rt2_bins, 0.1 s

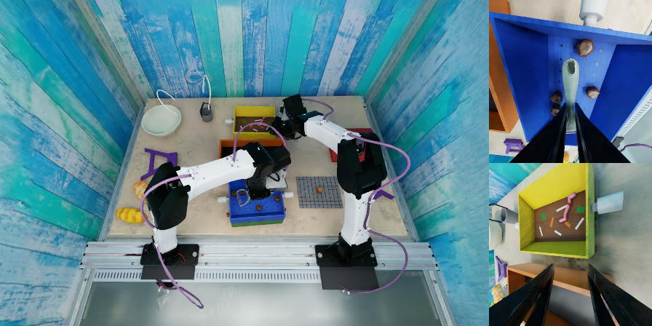R 482 -79 89, 44 41 -80, -4 -88 -47, 43. L 193 -2 107, 1 -1 -100, -98 -21 -1, 12. Camera -108 22 852, 49 3 -87, 1 -100 -2

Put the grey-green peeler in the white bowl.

0 122 126 129 127 124 137 132 135 136 134 131 126 128 255
